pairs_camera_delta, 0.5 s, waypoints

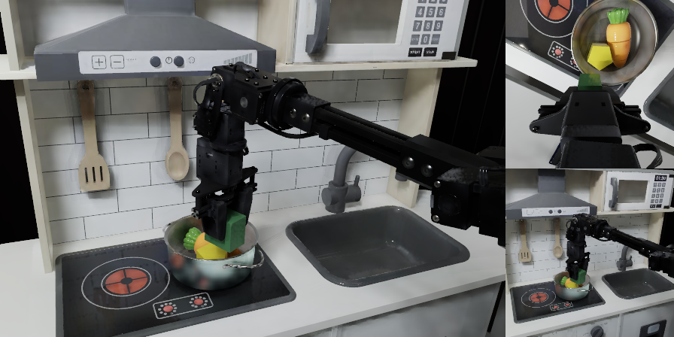R -30 61 507, -5 93 38, 62 -27 74, 26. Camera 356, 4 -93 -38

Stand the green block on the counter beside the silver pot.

position x=+66 y=-3 z=+35 rotation rx=-0.1 ry=+0.8 rz=-0.3 grip=-26
